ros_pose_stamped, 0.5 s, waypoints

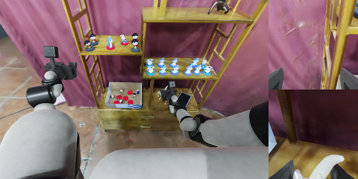R 685 -171 129, 94 23 -26, 23 -97 -2, 41. L 563 362 420, 98 -2 -17, -2 -100 0, 62. Base. Camera 60 63 739, 72 -2 -70, -2 -100 1
right_pose: {position: {x: 0.6854, y: -0.1708, z: 0.1290}, orientation: {x: -0.788, y: -0.086, z: -0.604, w: 0.081}}
right_gripper: {position: 0.0407}
left_pose: {position: {x: 0.5635, y: 0.3623, z: 0.4199}, orientation: {x: 0.766, y: -0.005, z: 0.643, w: 0.007}}
left_gripper: {position: 0.0624}
base: {forward: 0.0000, left: 0.0000, turn_left: 0.000}

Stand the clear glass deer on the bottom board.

right_pose: {position: {x: 0.6975, y: -0.1670, z: 0.1170}, orientation: {x: -0.788, y: -0.086, z: -0.604, w: 0.081}}
right_gripper: {position: 0.0043}
left_pose: {position: {x: 0.5635, y: 0.3623, z: 0.4219}, orientation: {x: 0.765, y: -0.004, z: 0.643, w: 0.008}}
left_gripper: {position: 0.0643}
base: {forward: -0.0002, left: -0.0001, turn_left: 0.001}
